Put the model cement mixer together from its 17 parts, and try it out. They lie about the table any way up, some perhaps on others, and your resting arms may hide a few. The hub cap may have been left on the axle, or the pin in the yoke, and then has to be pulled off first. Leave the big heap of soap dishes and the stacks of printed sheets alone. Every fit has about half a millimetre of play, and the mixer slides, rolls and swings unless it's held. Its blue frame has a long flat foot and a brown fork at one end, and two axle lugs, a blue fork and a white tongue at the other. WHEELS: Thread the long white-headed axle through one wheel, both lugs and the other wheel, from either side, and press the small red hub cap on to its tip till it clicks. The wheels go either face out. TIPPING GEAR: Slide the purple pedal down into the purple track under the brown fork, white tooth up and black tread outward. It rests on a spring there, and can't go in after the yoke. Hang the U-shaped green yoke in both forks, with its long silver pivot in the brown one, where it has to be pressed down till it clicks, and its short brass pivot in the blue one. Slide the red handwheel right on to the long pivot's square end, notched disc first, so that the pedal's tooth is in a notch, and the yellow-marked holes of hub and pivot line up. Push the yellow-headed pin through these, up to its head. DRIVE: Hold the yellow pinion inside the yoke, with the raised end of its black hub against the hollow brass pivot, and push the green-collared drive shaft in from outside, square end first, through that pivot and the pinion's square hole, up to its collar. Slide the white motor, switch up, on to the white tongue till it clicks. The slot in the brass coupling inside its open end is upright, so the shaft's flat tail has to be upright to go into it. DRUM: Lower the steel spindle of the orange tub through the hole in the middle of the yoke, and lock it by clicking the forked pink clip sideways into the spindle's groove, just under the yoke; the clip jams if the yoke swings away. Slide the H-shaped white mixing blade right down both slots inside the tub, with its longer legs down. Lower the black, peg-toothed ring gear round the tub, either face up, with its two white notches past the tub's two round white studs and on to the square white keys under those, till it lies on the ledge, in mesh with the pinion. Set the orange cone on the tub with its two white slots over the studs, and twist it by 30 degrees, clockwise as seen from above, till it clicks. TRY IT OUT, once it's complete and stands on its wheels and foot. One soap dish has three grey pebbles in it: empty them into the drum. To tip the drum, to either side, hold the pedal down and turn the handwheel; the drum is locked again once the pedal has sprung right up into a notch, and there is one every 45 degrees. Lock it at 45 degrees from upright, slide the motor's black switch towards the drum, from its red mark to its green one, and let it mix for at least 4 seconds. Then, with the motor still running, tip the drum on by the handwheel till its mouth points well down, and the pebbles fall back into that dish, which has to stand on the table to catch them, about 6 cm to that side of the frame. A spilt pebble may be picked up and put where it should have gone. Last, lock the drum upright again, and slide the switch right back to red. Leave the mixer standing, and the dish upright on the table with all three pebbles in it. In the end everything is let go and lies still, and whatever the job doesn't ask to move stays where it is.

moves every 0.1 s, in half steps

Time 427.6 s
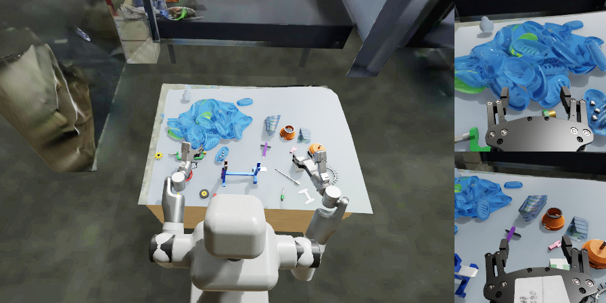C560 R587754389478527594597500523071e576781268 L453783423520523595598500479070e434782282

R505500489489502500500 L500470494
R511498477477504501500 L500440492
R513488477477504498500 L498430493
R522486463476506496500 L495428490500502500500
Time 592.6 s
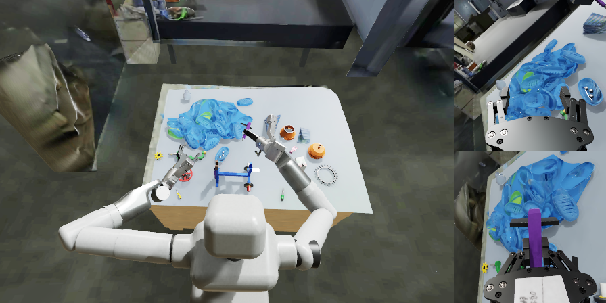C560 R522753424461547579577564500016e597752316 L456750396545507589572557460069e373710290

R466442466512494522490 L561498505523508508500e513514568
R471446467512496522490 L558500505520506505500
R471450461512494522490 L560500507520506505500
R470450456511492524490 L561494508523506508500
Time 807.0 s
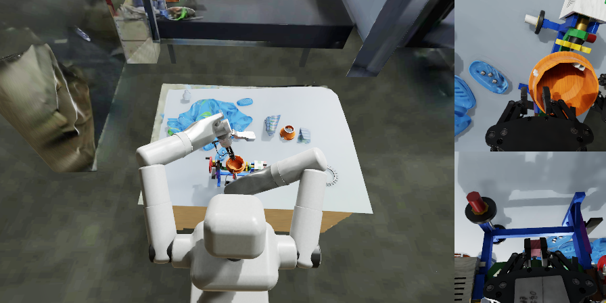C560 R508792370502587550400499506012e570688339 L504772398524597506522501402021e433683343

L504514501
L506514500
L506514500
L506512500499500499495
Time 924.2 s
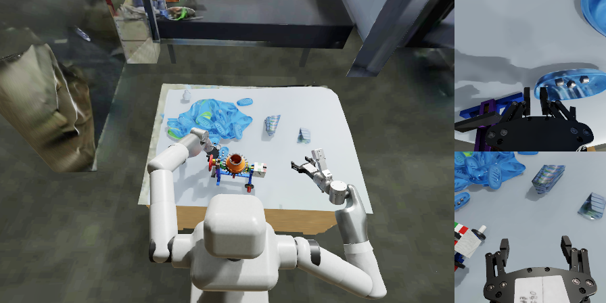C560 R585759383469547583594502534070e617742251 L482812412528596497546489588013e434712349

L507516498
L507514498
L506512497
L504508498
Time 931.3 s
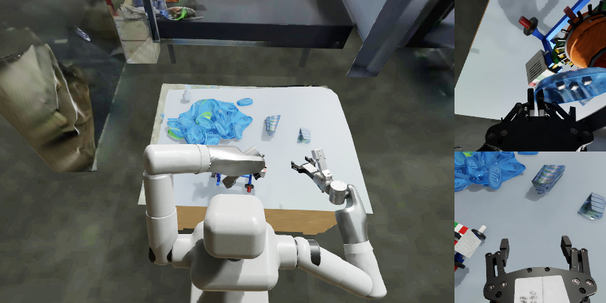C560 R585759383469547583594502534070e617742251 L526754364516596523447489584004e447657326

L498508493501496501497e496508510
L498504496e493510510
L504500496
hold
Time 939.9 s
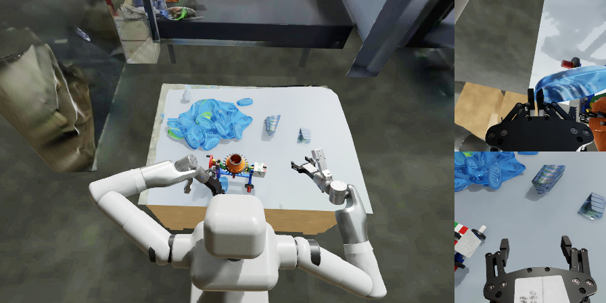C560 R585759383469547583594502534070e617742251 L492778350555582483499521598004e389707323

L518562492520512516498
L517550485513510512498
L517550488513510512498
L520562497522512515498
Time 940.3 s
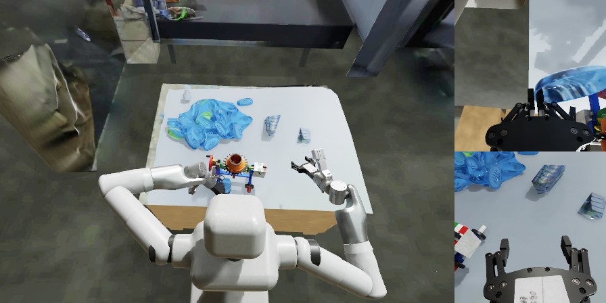C560 R585759383469547583594502534070e617742251 L496789350545589491505507600003e394708329

L518552490516512512498
L515550492513512512498
L516554504517510514498
L514554500515510514498
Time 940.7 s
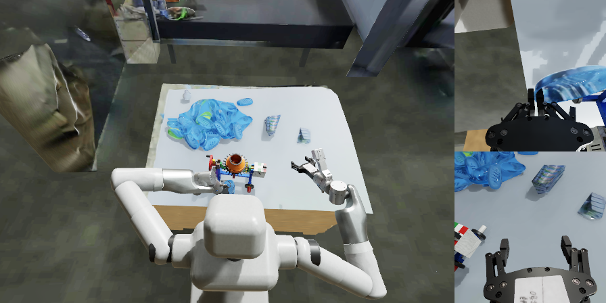C560 R585759383469547583594502534070e617742251 L499799350537593499512496599003e401711336

L510534495509506508498
L507528501507504507498
L506526503507504507498
L506526503506506505498
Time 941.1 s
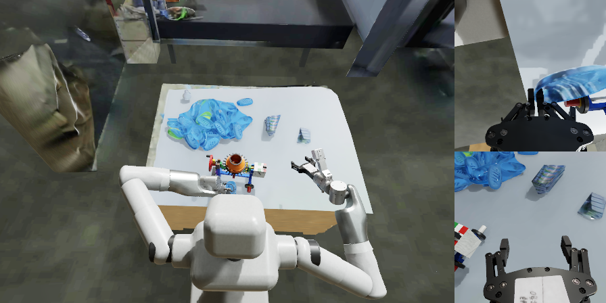C560 R585759383469547583594502534070e617742251 L500805350532595503516491598003e406713339

L504522504506504503498
L503518503506502503498
L503516500504502504498
L503516503504504504498e520492511
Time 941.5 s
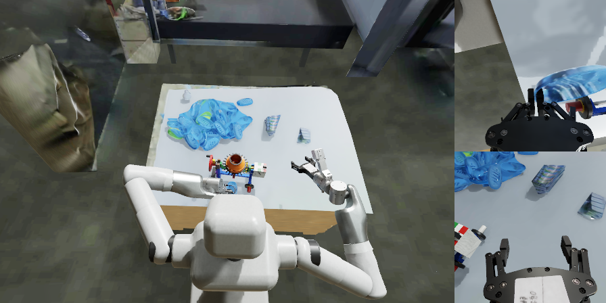C560 R585759383469547583594502534070e617742251 L501808350530595506518488598003e409714341

L503516503504502504498e520490511
L502512504
L500506503
hold
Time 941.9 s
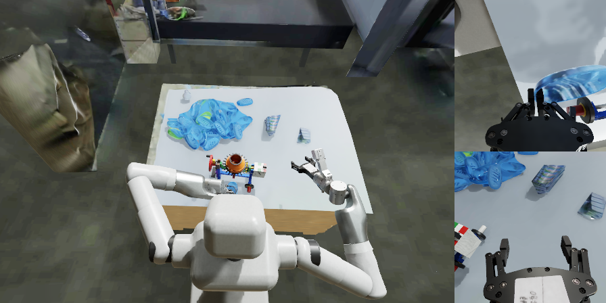C560 R585759383469547583594502534070e617742251 L502810351528596507519487597003e412713342

hold
hold
L499504510501502501498
L501508520
L501510525
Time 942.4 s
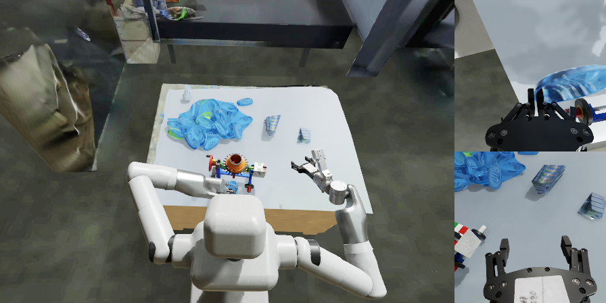C560 R585759383469547583594502534070e617742251 L502811353528596507520487597003e412713343

L501508523
L499506516
L499504513
L500504514
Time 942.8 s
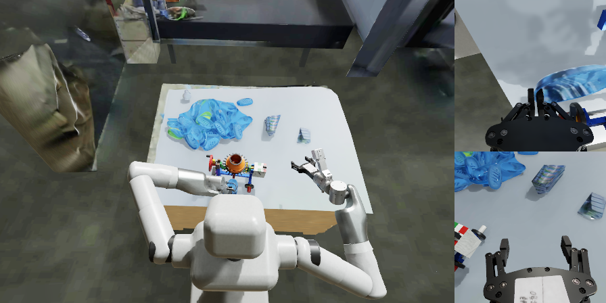C560 R585759383469547583594502534070e617742251 L502812356528596507520487597003e414713343

L502504516500502500498
L500504511
L499506507
L497510503
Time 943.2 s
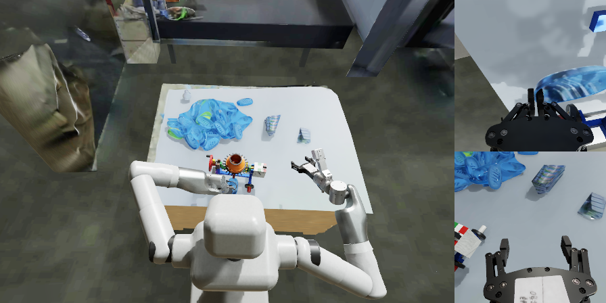C560 R585759383469547583594502534070e617742251 L502813358528596507521486597003e414713344

L497508500
L497506497e506492503
L499504499e506492503
hold
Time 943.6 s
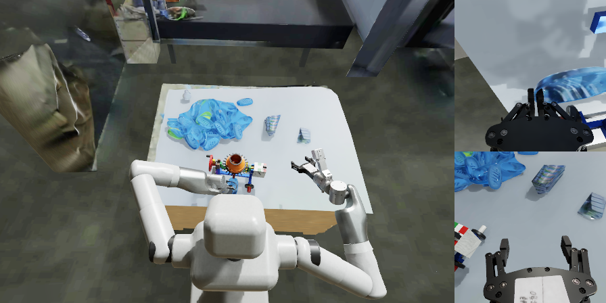C560 R585759383469547583594502534070e617742251 L502814358528596507521486597003e415712344

hold
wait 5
L497498497500500500514
L496496499500500500510
L497496500500500500507
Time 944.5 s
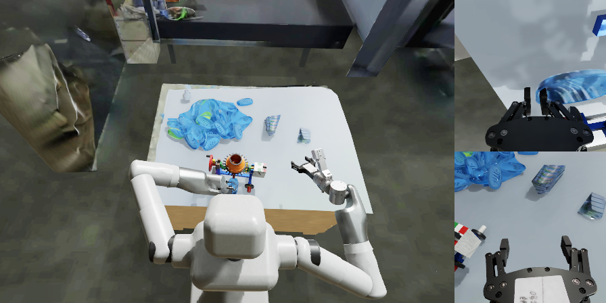C560 R585759383469547583594502534070e617742251 L502814358528596507521487597012e415712344

L501494501
L503496503
L503496503
L503496503
L504496501
L503496503
L503496503
L504496501
L504496501
L503496503
L503496503
L503496503
L503496503
L503496503
L497472500
L489448498
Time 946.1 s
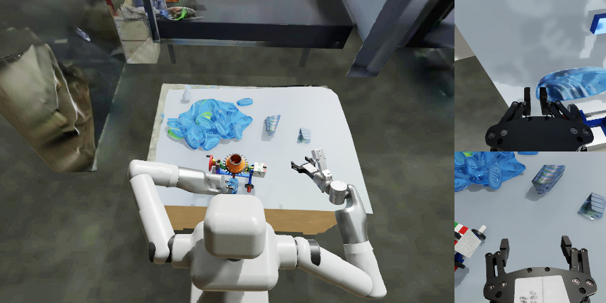C560 R585759383469547583594502534070e617742251 L501811358528596507521487597013e413709343

L476424508
L467414518500500497500
L456410535498498496514
L448410544500498494514
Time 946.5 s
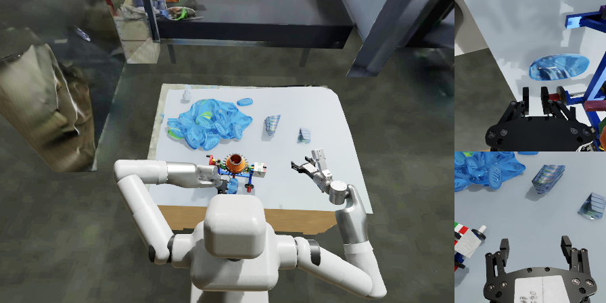C560 R585759383469547583594502534070e617742251 L493795361530595504521489597020e405699337

L441410548500496494510
L439412544498496493500
L438412546497496492500
L435414543497496492500
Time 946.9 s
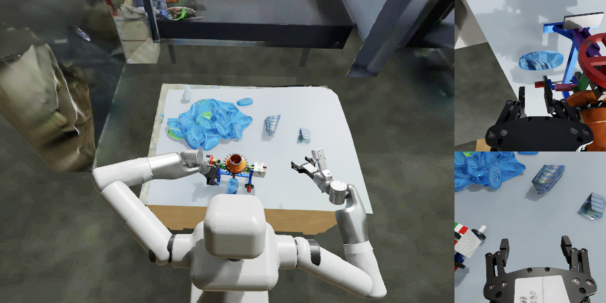C560 R585759383469547583594502534070e617742251 L481778368534594501520492598026e395691327

L431420550495496490500e468470453
L429426554493496487500e475478460
L444460565493494487500
L463490575494494489500
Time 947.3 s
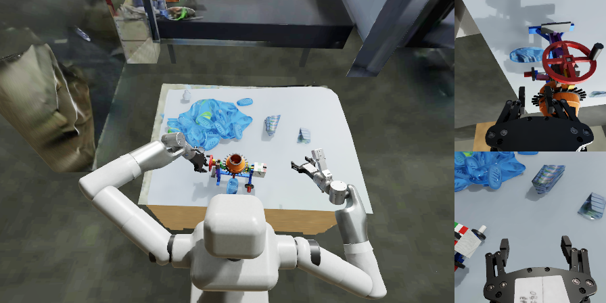C560 R585759383469547583594502534070e617742251 L470766379542591497518495598026e392689322

L475508567493496490500
L486520567493496493500
L496526562494496495500
L502526554496498496500
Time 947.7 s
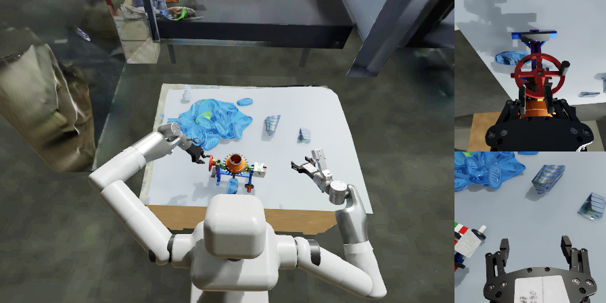C560 R585759383469547583594502534070e617742251 L467769391547588494515498599026e397691329

L503520544496500496500e533504532
L504516534e532500527
L501516528
L501512523499498499500
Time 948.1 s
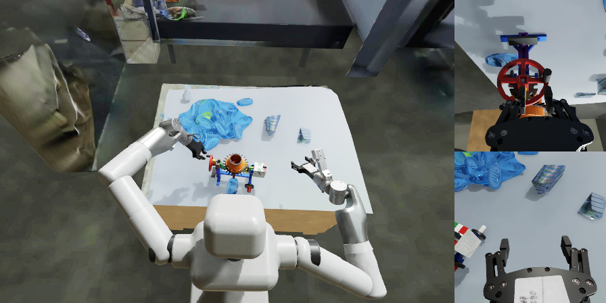C560 R585759383469547583594502534070e617742251 L468772398549587493515499599026e402692334

L503510517
L503508514
L506508514
L503508514
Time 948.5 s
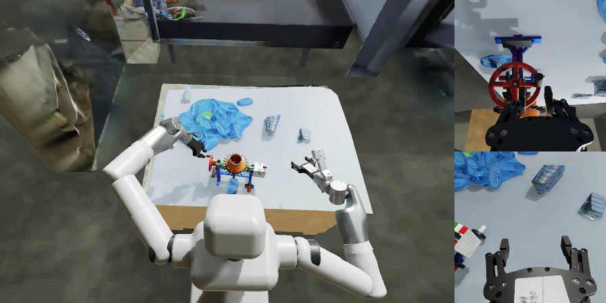C560 R585759383469547583594502534070e617742251 L468773401549587493514499599026e404694336

L505508513499500499500
L505504510
L504502504
L504500501
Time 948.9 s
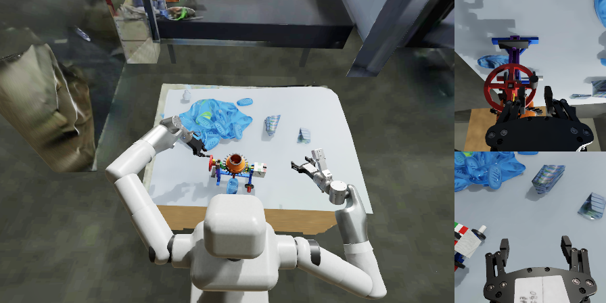C560 R585759383469547583594502534070e617742251 L468774403549587493514500599026e406695337

Le506492503
hold
hold
hold
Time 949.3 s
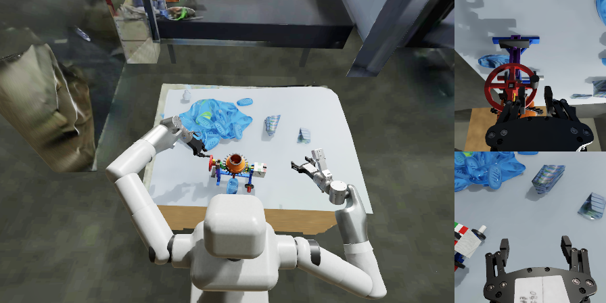C560 R585759383469547583594502534070e618741252 L468774403550587493514500599026e407694337

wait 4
R482496522499496499500
R463490542497490497500
R445484544497480494500
R437486537497476494500
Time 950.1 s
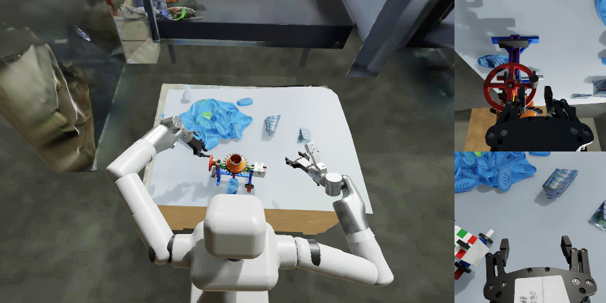C560 R576758389462549578590502543070e623734262 L468774403550587493514500599026e407694337

R443490529497478494500
R442494514497476492460
R436494503498472490460
R450494500500478492460
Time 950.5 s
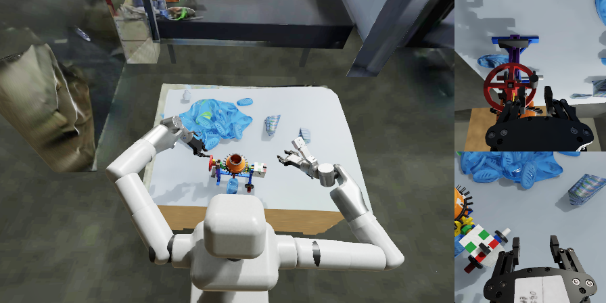C560 R564758391451554569581499558035e627723272 L468774403550587493514500599026e407694337

R442488497504476496460
R435492488505470491472
R450496489503478494488
R449498487504478493500
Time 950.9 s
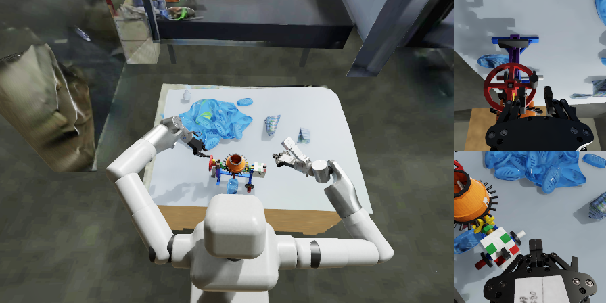C560 R553757389443555561570494571000e625730278 L468774403550587493514500599026e407694337

R440504479505472489500
R451500482504478493500
R453500480505478491500
R443506473508472486500
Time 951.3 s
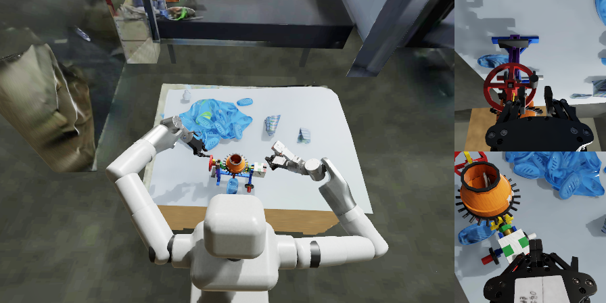C560 R543759385438558552556486582000e624733282 L468774403550587493514500599026e407694337

R454504479505480491500
R456504480507480490500
R448510473511474483500
R433510467512468481500
